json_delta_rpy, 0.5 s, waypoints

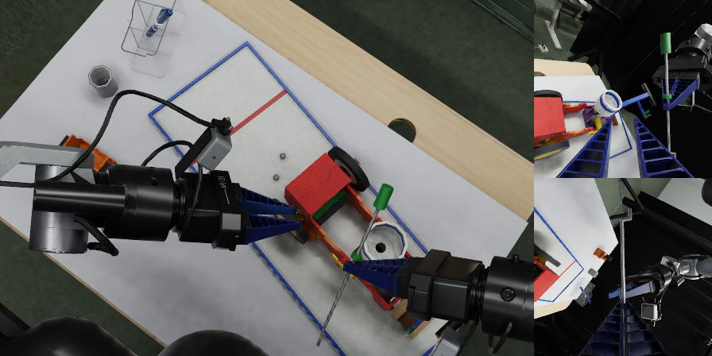R 299 -17 282, -40 82 -40, -59 10 80, 4. L 312 82 261, 58 -77 -28, -48 -59 65, 29. Camera 146 -2 1197, 19 14 -97, 59 -81 0

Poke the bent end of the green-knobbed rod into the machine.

{"right": {"position": {"x": 10.4, "y": 0.5, "z": 3.4}, "rotation": {"roll": -0.8, "pitch": 11.0, "yaw": -10.8}, "grip": 0.00}, "left": {"position": {"x": 4.6, "y": 35.8, "z": -52.3}, "rotation": {"roll": 11.5, "pitch": 9.2, "yaw": 1.5}, "grip": 0.29}}
